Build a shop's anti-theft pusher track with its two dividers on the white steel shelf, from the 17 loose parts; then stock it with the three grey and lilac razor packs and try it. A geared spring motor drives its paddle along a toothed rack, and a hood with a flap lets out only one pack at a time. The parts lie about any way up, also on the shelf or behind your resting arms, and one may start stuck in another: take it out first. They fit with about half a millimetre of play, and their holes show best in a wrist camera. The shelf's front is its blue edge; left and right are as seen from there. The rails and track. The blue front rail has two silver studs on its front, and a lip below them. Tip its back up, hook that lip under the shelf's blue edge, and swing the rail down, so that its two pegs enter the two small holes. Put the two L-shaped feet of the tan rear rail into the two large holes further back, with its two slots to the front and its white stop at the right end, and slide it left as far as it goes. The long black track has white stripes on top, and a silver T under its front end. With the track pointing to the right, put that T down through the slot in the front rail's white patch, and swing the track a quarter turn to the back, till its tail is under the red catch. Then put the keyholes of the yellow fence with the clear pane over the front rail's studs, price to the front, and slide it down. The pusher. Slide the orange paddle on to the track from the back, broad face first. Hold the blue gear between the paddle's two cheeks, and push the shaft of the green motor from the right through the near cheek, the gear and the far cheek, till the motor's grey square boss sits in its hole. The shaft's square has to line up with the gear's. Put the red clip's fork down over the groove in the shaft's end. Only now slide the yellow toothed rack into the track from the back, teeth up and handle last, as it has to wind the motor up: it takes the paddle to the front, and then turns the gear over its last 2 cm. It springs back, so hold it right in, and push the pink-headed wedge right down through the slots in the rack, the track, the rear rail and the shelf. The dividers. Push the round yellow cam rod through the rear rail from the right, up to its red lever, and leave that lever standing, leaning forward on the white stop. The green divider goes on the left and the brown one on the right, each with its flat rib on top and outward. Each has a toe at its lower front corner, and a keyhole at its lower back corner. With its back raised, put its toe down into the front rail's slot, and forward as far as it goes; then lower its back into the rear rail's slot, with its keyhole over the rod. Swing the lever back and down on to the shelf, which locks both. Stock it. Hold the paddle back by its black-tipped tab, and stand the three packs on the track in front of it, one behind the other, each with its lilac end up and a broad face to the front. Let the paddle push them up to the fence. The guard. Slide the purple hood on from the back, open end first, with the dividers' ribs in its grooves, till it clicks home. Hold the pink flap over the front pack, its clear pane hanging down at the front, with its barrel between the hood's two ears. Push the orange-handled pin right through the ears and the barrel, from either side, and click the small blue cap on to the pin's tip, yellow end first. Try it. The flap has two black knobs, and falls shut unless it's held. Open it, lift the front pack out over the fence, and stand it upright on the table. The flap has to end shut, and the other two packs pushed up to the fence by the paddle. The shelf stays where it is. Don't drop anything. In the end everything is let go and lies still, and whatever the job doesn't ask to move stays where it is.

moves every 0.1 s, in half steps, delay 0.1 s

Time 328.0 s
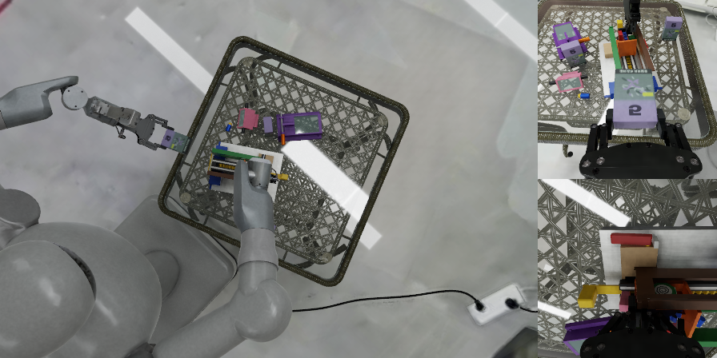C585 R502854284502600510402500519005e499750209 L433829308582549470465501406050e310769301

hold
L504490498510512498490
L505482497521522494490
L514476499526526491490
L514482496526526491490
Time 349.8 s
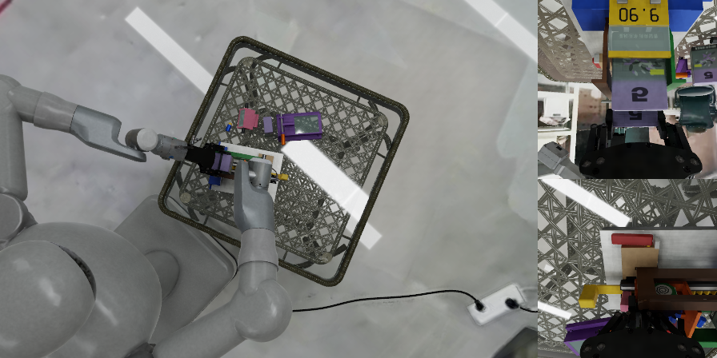C585 R502854284502600509402500520005e499750208 L474840292576563485519501598050e351772319

L500514500
L500512500
L500512500
L500514500
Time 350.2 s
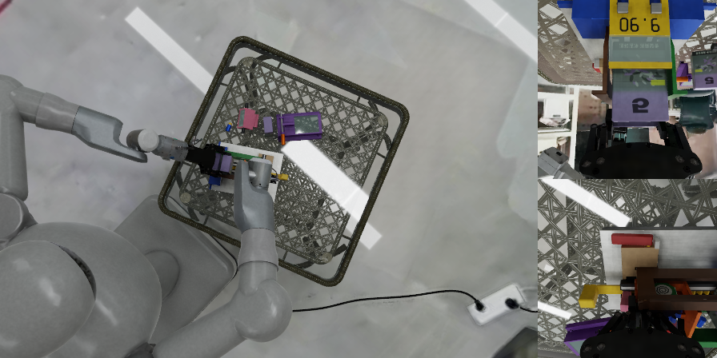C585 R502854284502600509402500520005e499750208 L474842292576563485519500598050e351773319

L499512502
L500506503
hold
hold
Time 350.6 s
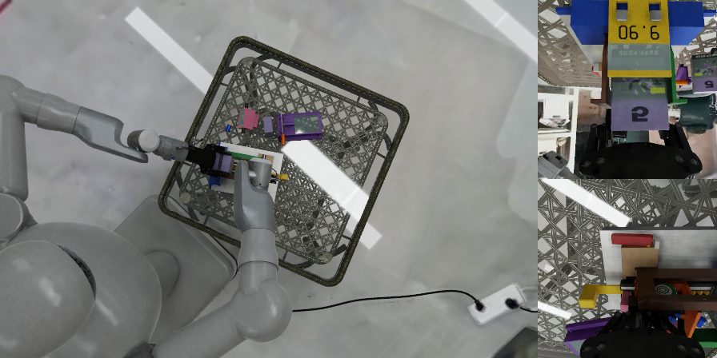C585 R502854284502600509402500520005e499750208 L474844292576563485519500598050e352773319

hold
L500502500500500503514
L500502500500500503509
L500500500500500500508
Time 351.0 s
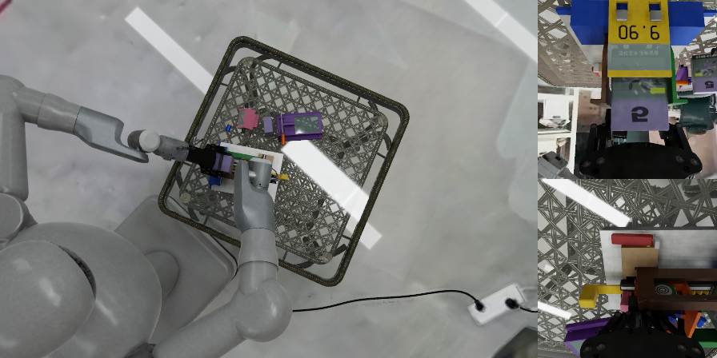C585 R502854284502600509402500520005e499750208 L474844292576563485519501598054e352773319

hold
hold
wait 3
L493490502
L485482502
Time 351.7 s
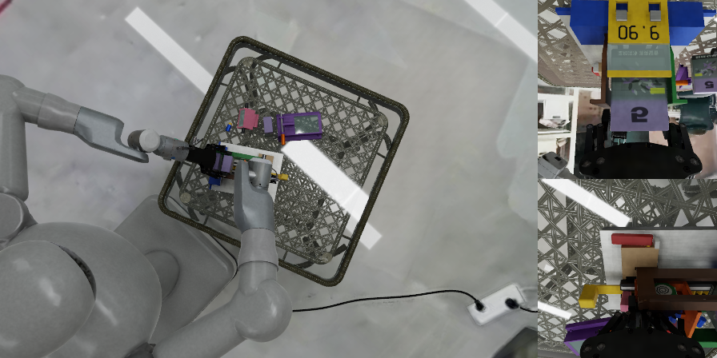C585 R502854284502600509402500520005e499750208 L474844292576563485519501598058e350773319

L473460506
L467444508
L498438536502494501505
L531444559502490504505
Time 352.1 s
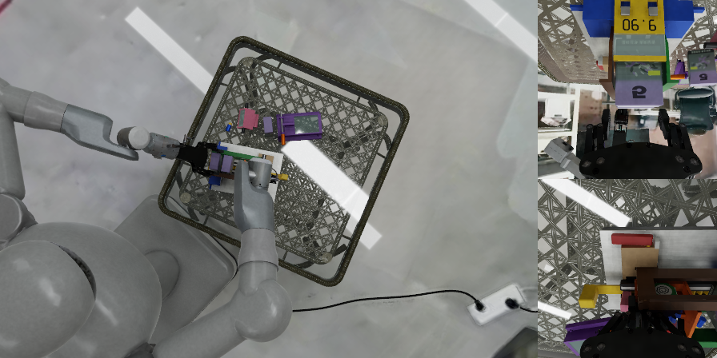C585 R502854284502600509402500520005e499750208 L469837293575564485518502598059e346770319

L551468563505488504500
L554494557503488503500
L550508549503490503500
L551514548503488503500
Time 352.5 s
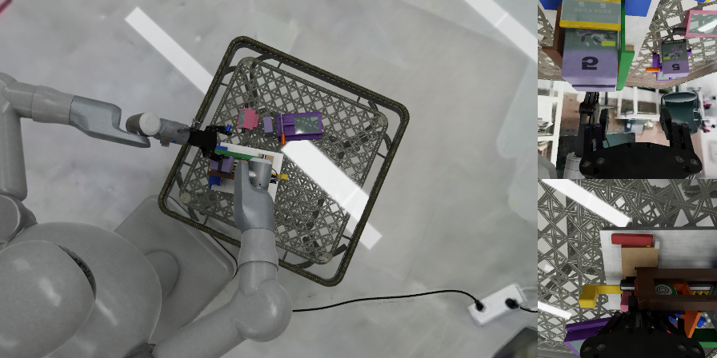C585 R502854284502600509402500520005e499750208 L477833305574567492510500599062e353768320

L551522545502488504500
L550524541499488504500
L551526539500488503500
L551530536500488503500
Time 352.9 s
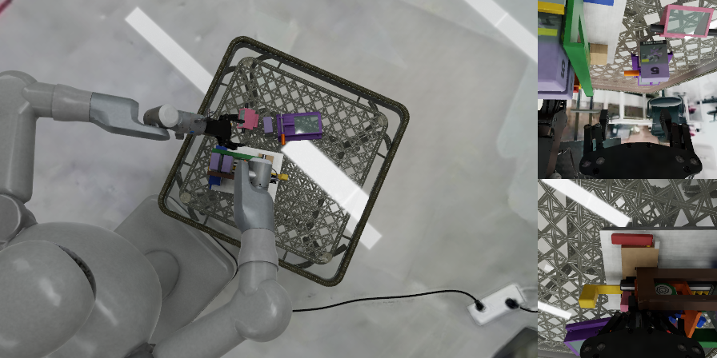C585 R502854284502600509402500520005e499750208 L488838316572569500500500600062e364770319

L545530531500490503500
L531518519500494503500
L522520511500494500500
L521524510e521522492
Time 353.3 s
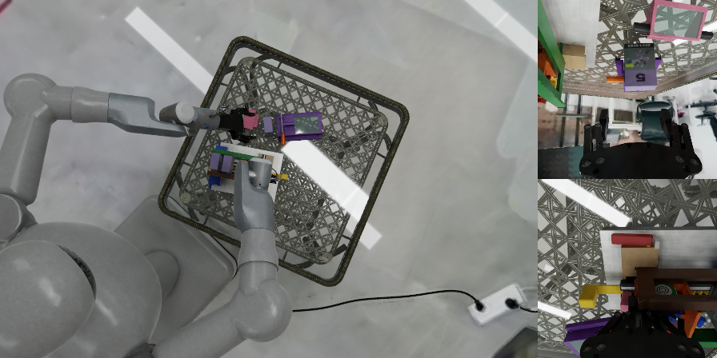C585 R502854284502600509402500520005e499750208 L494843320571570504495499600062e372773318

L518526507499496502500
L514518505
L513514503
L512512505500498500500
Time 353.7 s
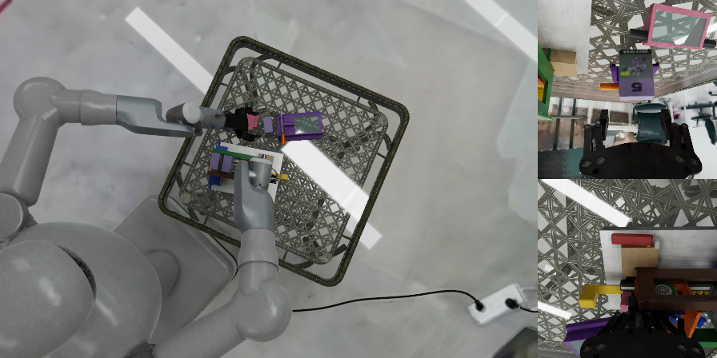C585 R502854284502600509402500520005e499750208 L497847322571570505493500600062e375776317

L510512504
L507512504500496500500
L507512504
L507510501
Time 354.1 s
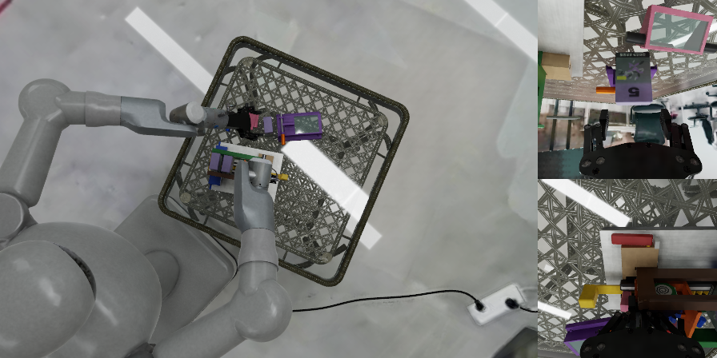C585 R502854284502600509402500520005e499750208 L499850324571570507491500600062e377777316

L506504500
hold
hold
hold
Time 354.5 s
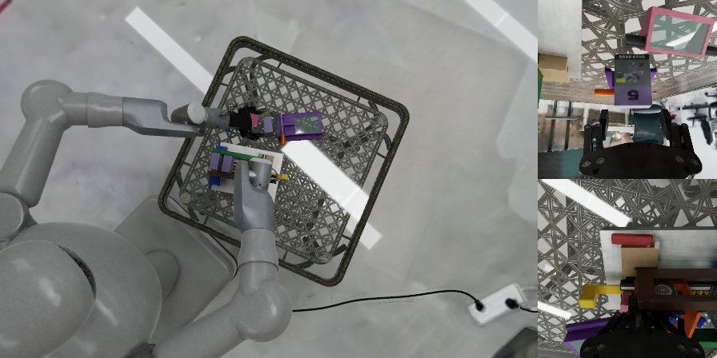C585 R502854284502600509402500520005e499750208 L499851323571570507491500600062e379778315

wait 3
L511510502
L521520503
L517518499
L513514498
L513512501
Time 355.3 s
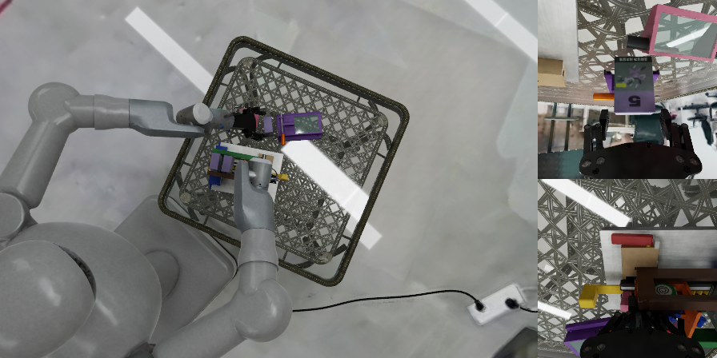C585 R502854284502600509402500520005e499750208 L503854324571570507491500600062e382779314

L510512501
L510510501
L510510501
L510510501
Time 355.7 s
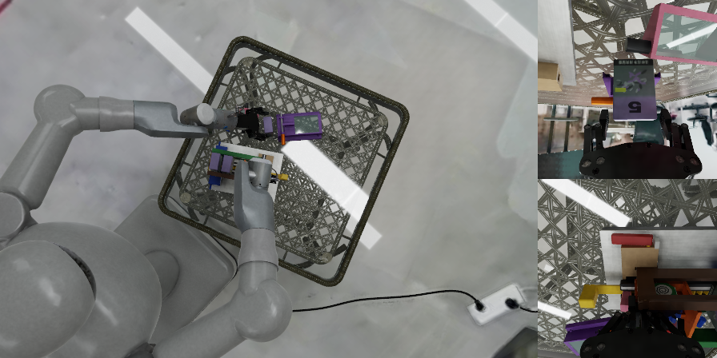C585 R502854284502600509402500520005e499750208 L505856324571570507491500600062e385780312

L507508501
L506506500
L506506500
L503504500500498500460
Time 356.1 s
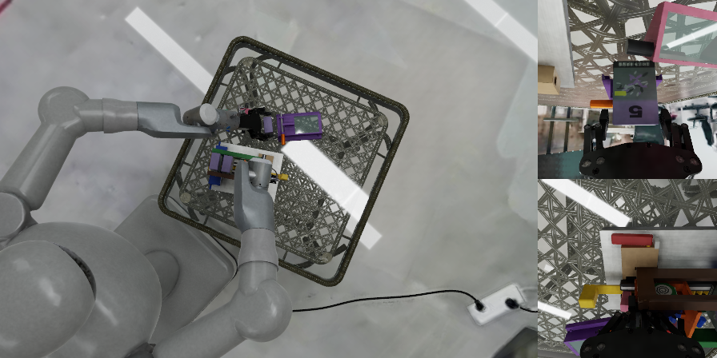C585 R502854284502600509402500520005e499750208 L506857324571570507491500600062e386781312

L502502501500498500460
L501500498500500500460
L501500498500500500460
L500500500500500500460
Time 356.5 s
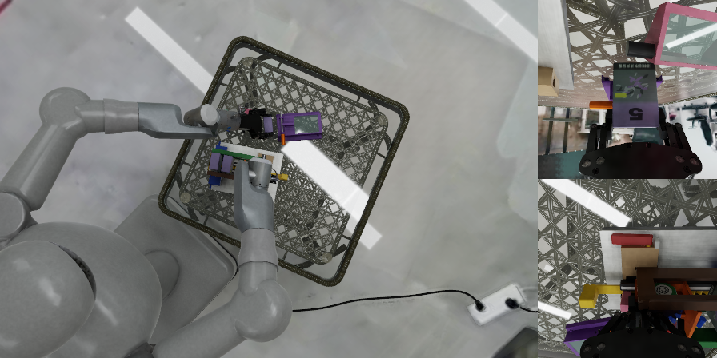C585 R502854284502600509402500520005e499750208 L506858324571570507490500600050e387781311

L500500500500500500460
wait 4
L498464499
L497430497
L493394486500504497490
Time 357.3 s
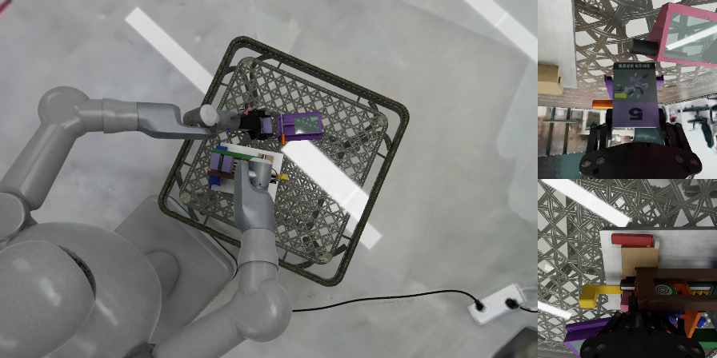C585 R502854284502600509402500520005e499750208 L506853323570571507490500600050e384778313

L483386474501508498490
L473386461501510498490
L469390454500512497490
L462398446500514497490
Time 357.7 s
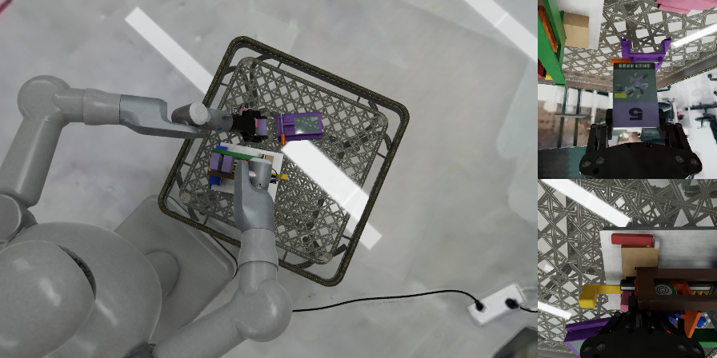C585 R502854284502600509402500520005e499750208 L500832315570571501498501600050e377770317

L459404443501516498490
L454414434501518498490
L450422427500518497490
L454466434501516498490
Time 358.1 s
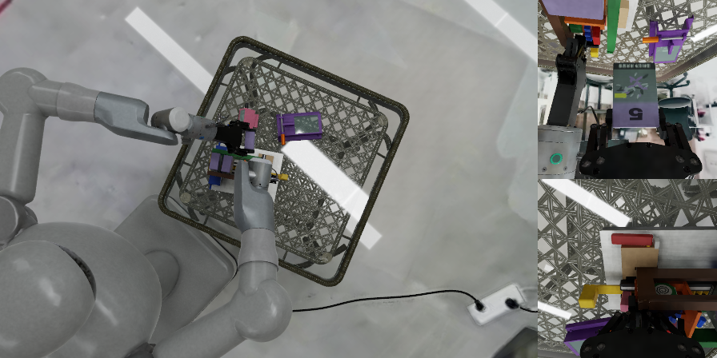C585 R502854284502600509402500520005e499750208 L491816300570571492510501599050e368764319

L461502445501514498490
L463522452500512500490
L477516472500506500490
L491524489
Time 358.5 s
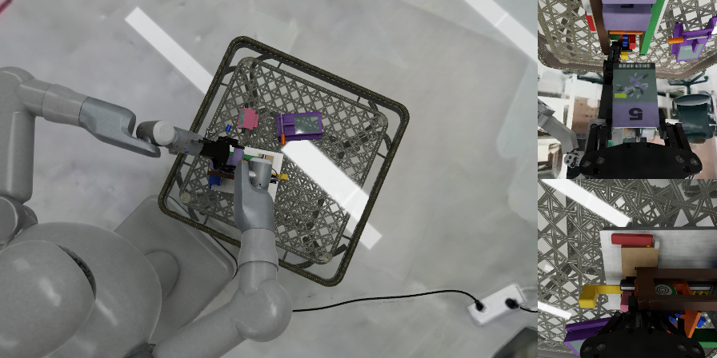C585 R502854284502600509402500520005e499750208 L484818291569571487518501598050e363764320

L497532497
L494538495499502502490
L495530496
L496524499
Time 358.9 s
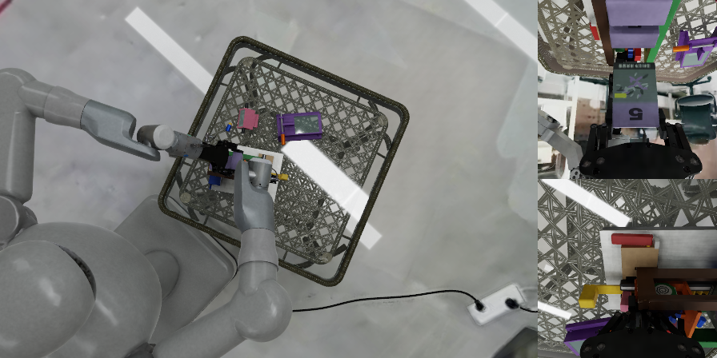C585 R502854284502600509402500520005e499750208 L484823290570571486519500598050e363765320

L498520499
L498518499
L498514499
L498512499
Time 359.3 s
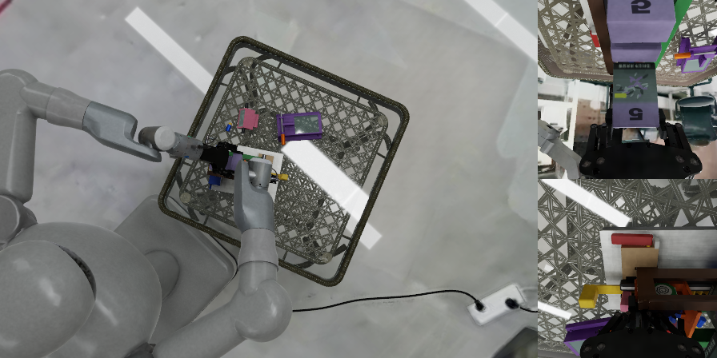C585 R502854284502600509402500520005e499750208 L484827290569571486519501598050e363767320

L500512500
L500510500
L498508499
hold
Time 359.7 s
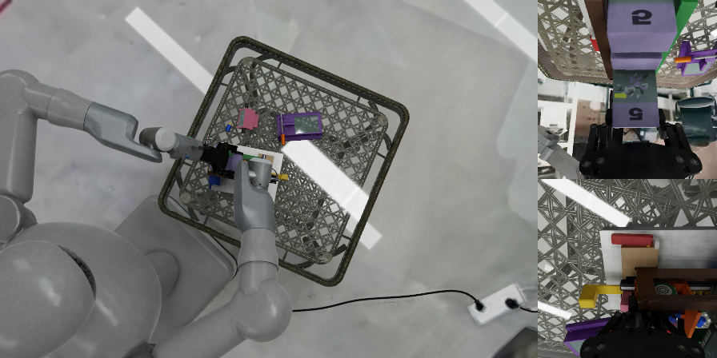C585 R502854284502600509402500520005e499750208 L484829290569571486519501598050e363768320

hold
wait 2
L499502502
L499504502500500497490
L499510502
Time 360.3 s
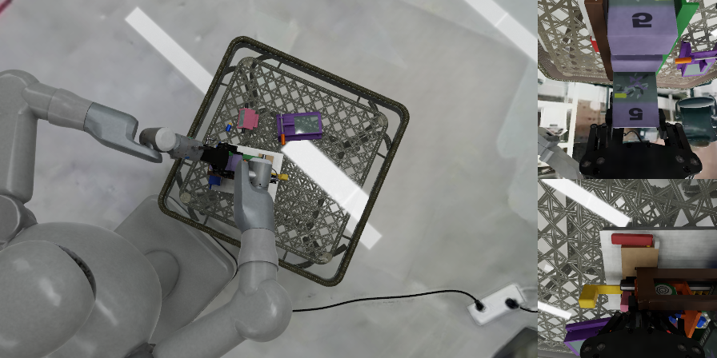C585 R502854284502600509402500520005e499750208 L484829290570570486519500598050e363768320

L497516500
L500512500
L500510500
L500512500
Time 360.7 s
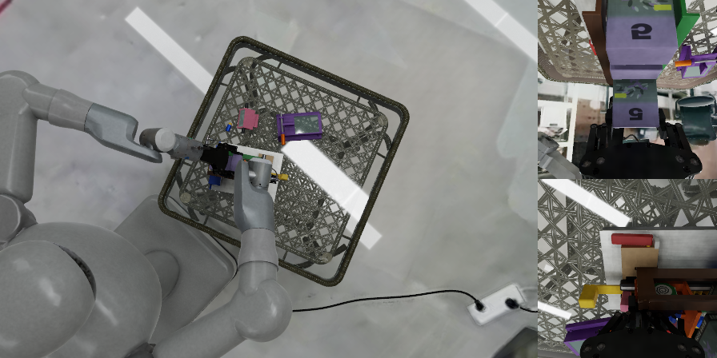C585 R502854284502600509402500520005e499750208 L483832290570570486519501598050e362769320

L500512500
L500514500
L501514498
L498514499
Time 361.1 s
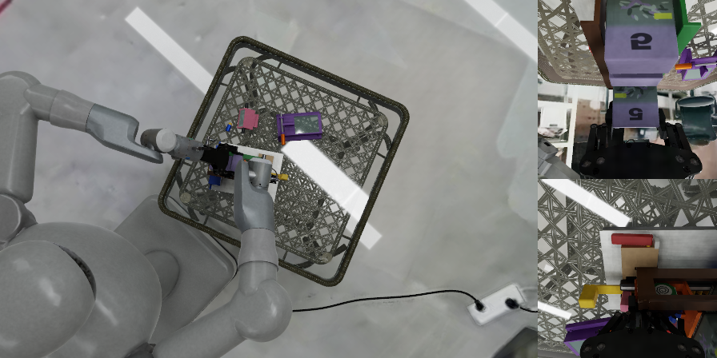C585 R502854284502600509402500520005e499750208 L484834290570570486519500598050e363770320

L498512499
L500514500
L500512500
L498512499
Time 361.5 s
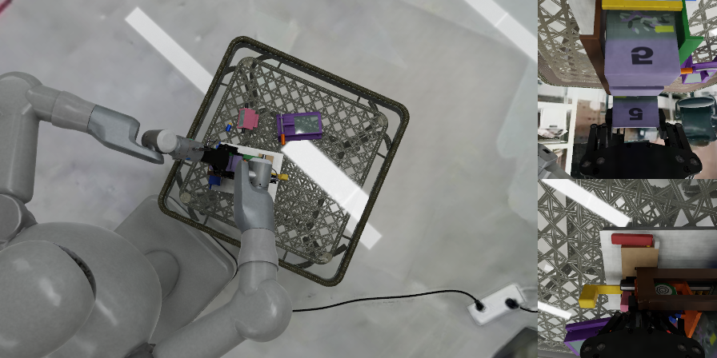C585 R502854284502600509402500520005e499750208 L483837290570570486519501598050e363771319

L500514500
L501514498
L501512498
L500514500
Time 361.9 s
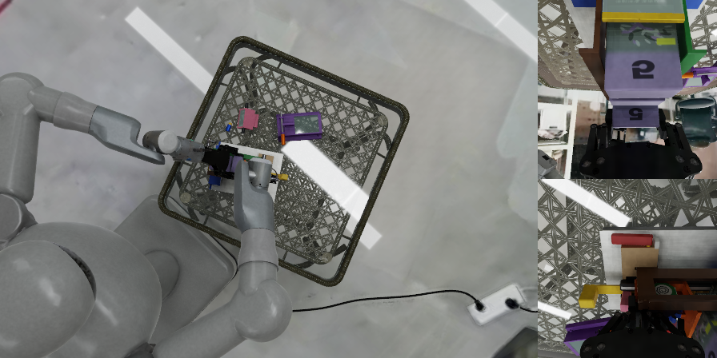C585 R502854284502600509402500520005e499750208 L483839290570570486519501598050e363772319

L500512500
L498514499
L500514500
L498514499
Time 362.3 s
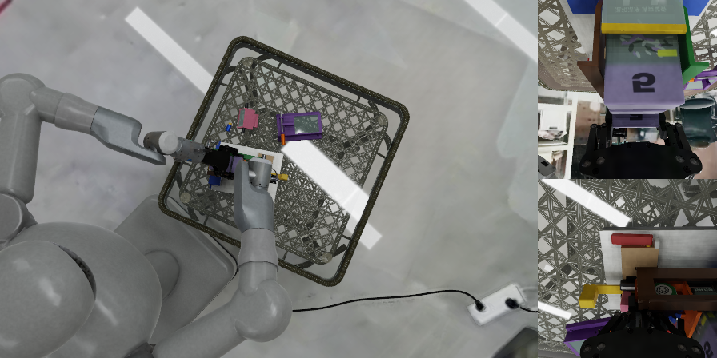C585 R502854284502600509402500520005e499750208 L483841290570570486519500598050e364773319

L500512497
L500514500
L500512500
L500506500
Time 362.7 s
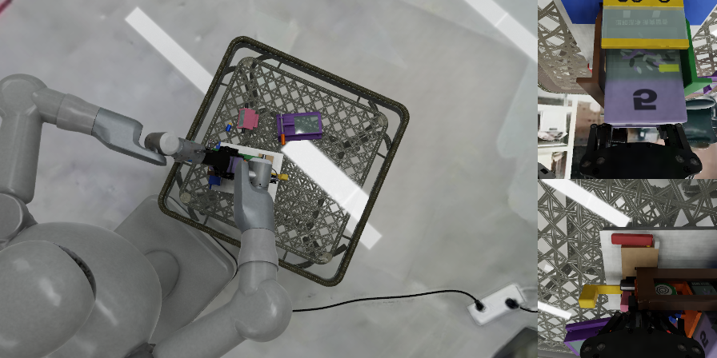C585 R502854284502600509402500520005e499750208 L483844290570570486519501598050e364774319

hold
hold
hold
R497500500 L500502500500500500514
R496500499 L500502500500500500509
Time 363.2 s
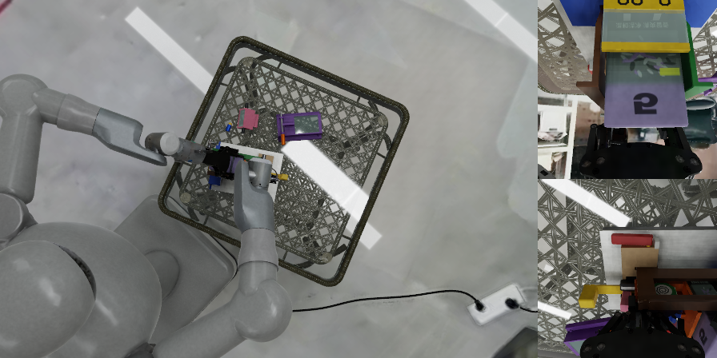C585 R502854284502600509402500520005e499750209 L483844290570570486519501598050e364774319

R492500501 L500500500500500500508
R489500501
R487500502 L497492500
R487500502 L492486501
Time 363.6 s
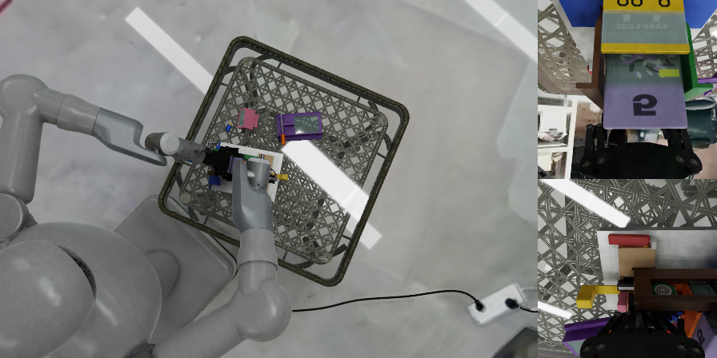C585 R501854284502600510402500520005e499750209 L483844290570570486519501598058e364774319

R487500502 L490480502
R489500501 L492478506
R490500502 L492478506
R492500501 L490478505
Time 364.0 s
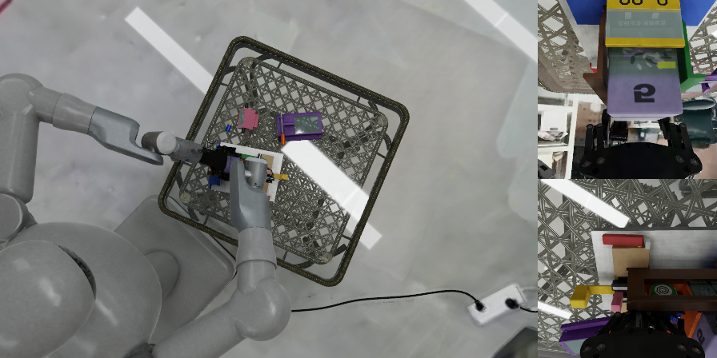C585 R499854285502600510402500520005e499750209 L481841290570570486519501598058e362773319

R493500502 L492476503
R494500500 L492476503
R494500500 L495478503
R494500500 L495482503
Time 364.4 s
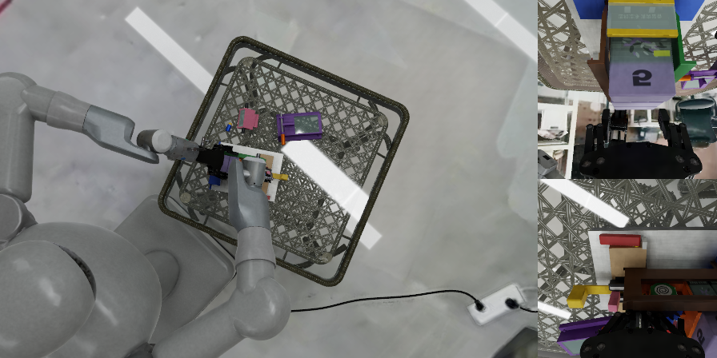C585 R498854285502600510402500520005e498750209 L479838291570570486519501598058e359771319

R494500500 L495482503
R487500502 L496488502
R485500502 L499492502
R485500502 L500496500
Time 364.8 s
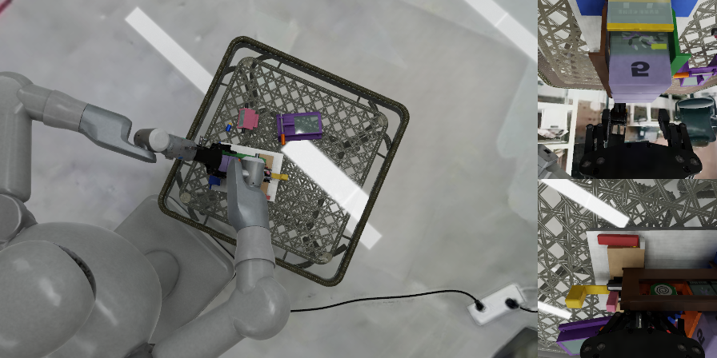C585 R497854285502600510402500520005e498749210 L478836291570570486519501598058e358770320

R492500501 L502496501
hold
hold
hold
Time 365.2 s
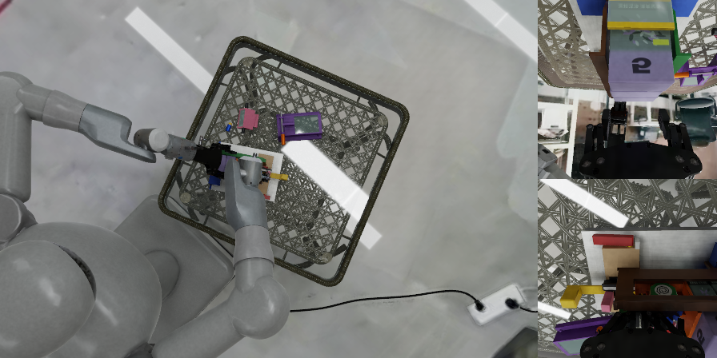C585 R496854285502600510402500520005e498749210 L478836291570570486519501598058e358770320

hold
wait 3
R500500500500500500514
R500500500500500500508
R500500500500500500505
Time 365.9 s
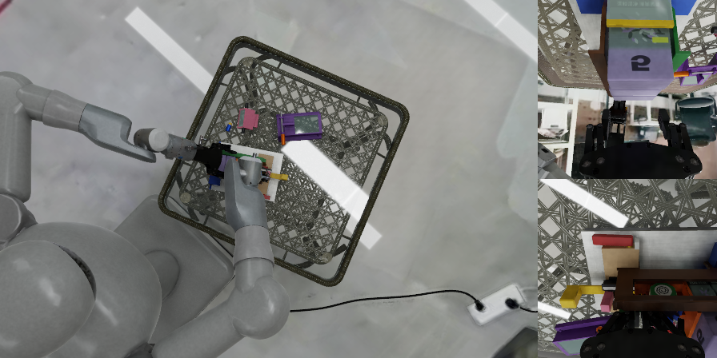C585 R496854285502600510402500520014e498749210 L478836291570570486519501598058e358770320

hold
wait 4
R500488500
R498476499
R501452498
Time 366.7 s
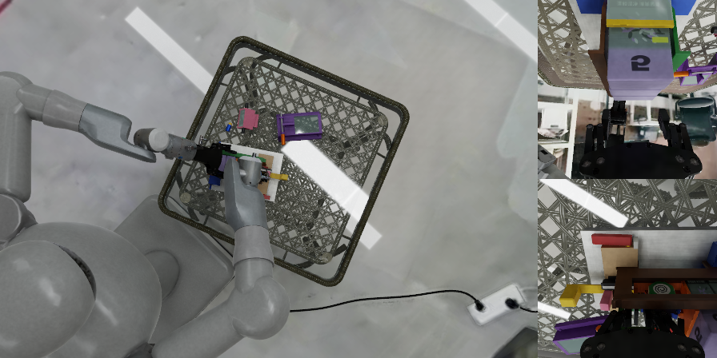C585 R496853285502600509402500520013e498748210 L478836291570570486519501598058e358770320

R503434497
R505444497502514510512 L502484504486494504461
R507466492504526520512 L505468510472488505461
R512482489506530521509 L511470520470484503472
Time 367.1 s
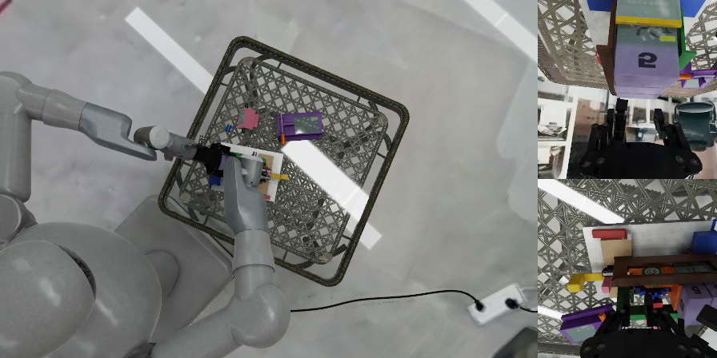C585 R494843284495599510404492528023e499743206 L479833291569570481515512598028e358770320

R514488491507532522500 L513486522469484505491
R511492488506532524500 L514496517468484504500
R511494488504532522500 L514502515468482504500
R509496487504532522500 L512504513468482504500
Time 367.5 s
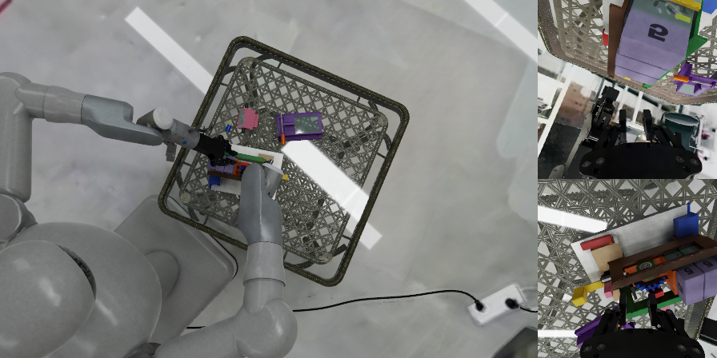C585 R496840282481597517416475548025e503743199 L482830295570566474502535594020e358771319

R509496487504530522500 L514506515468482504500
R509498487504530522500 L514506515469482505500
R508498488504532522500e523524456 L512508513469480505500
R508500485504532522500e522526453 L512508513469480505500
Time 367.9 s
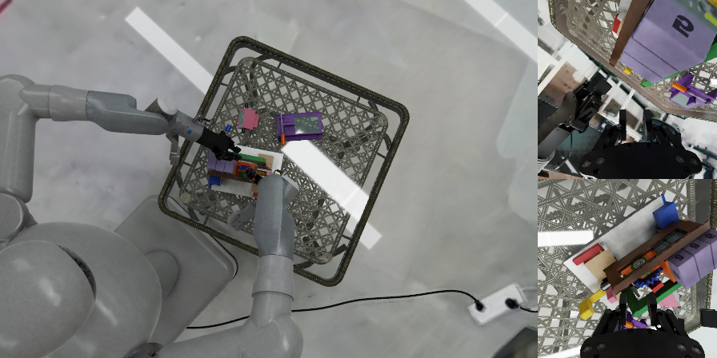C585 R497839280471592526433461564025e506744192 L485830297572561468489556582020e359774319

R505498488505532525500 L514512515469480505500
R505498488505530525500 L514512515469480505500
R506500487504530522500 L514512515469480505500
R506502487504532522500 L514512515469478505500
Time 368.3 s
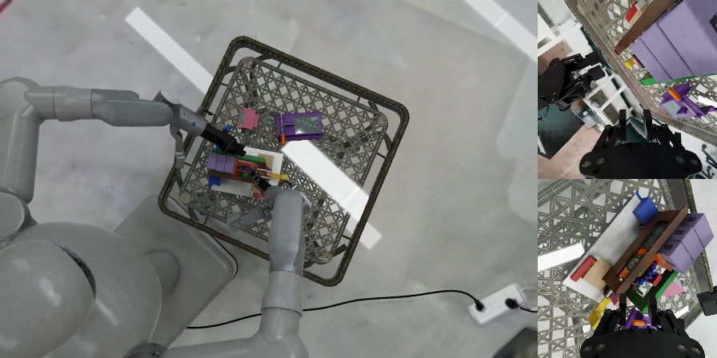C585 R497838279463585537457449574025e509748184 L487831300575556465477572565020e361778318

R505500486506532524500 L514514515470478503500
R506500487504528522500 L511514512473480503500
R506502487504524520500 L509514511476484503500
R505502491502520515500e506520466 L508512507480486504500
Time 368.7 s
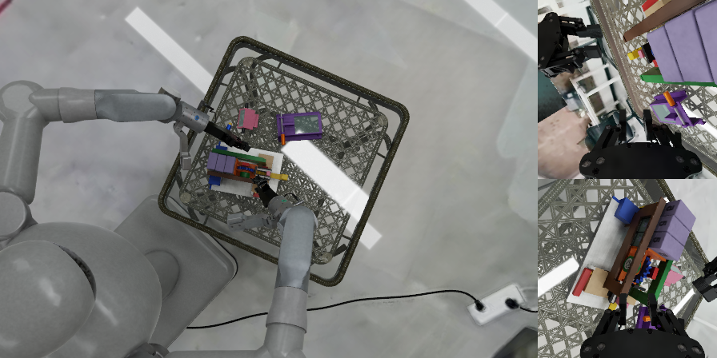C585 R498837277459578546478442578025e511750177 L490832303579551465468582547020e361780318

R504502490502520515500 L508512507480486504500
R501498493504520517500 L508510507480486504500
R502500491504520517500 L508512509482486503500
R504500495502512510500 L505508504490492502500
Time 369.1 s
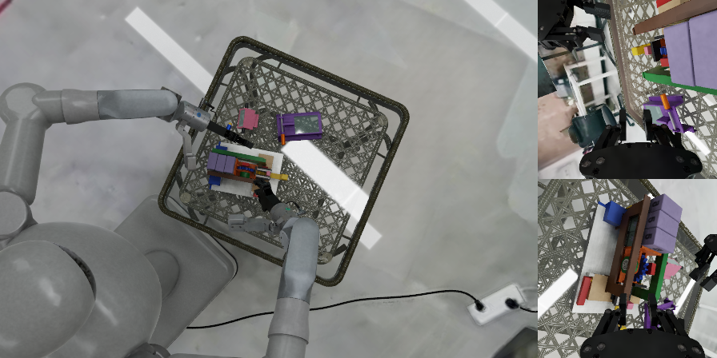C585 R498837276457572555498439579025e512753171 L492833304582547467462588530020e362783317

R503502497 L500508500
hold
hold
hold
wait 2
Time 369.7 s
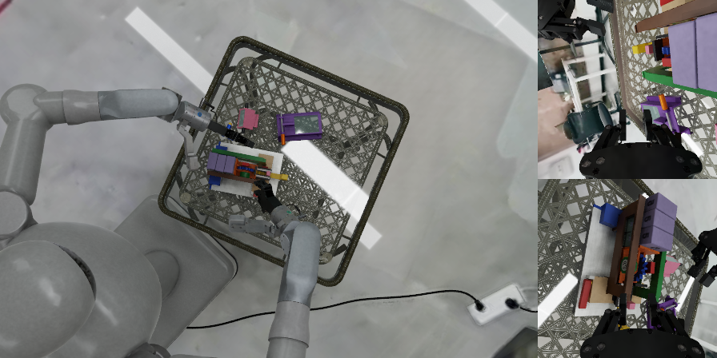C585 R498837275457571556500438579025e512754169 L492834305582547467461588528020e362784317

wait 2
R504498495502514510500 L506504505487490502500
R505496491504526520500 L511508512473480503500
R503498487504530522500 L514512515470478503500
R501500487503530524500 L514514515472478505500
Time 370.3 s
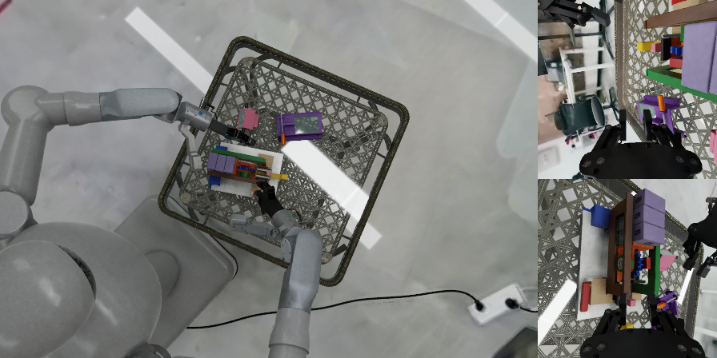C585 R500837275459566563516437576025e512755165 L494835306584544469458590513020e362785316

R501500487505530525500 L515512513472478505500
R502500489506530524500 L514512512470476503500
R501500487504530522500 L512512513470476503500
R501500487503530524500 L512514513471478506500
